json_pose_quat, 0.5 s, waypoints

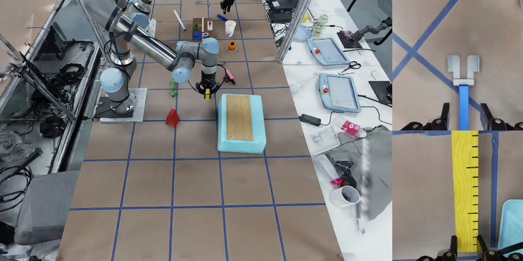R 497 -383 94, -1 -17 -99, 100 -3 -1, 25. L 680 481 74, 0 0 -100, -75 -66 0, 39. Camera 434 -1117 997, 0 49 -87, 100 -1 -1
{"right": {"position": [0.497, -0.383, 0.094], "rotation": [0.055, 0.715, 0.694, -0.062], "gripper": 0.025}, "left": {"position": [0.680, 0.481, 0.074], "rotation": [0.001, -0.910, 0.414, 0.001], "gripper": 0.039}}

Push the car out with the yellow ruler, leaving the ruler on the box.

{"right": {"position": [0.593, -0.526, 0.162], "rotation": [0.047, 0.717, 0.694, -0.048], "gripper": 0.000}, "left": {"position": [0.681, 0.480, 0.074], "rotation": [0.002, -0.910, 0.415, 0.002], "gripper": 0.040}}
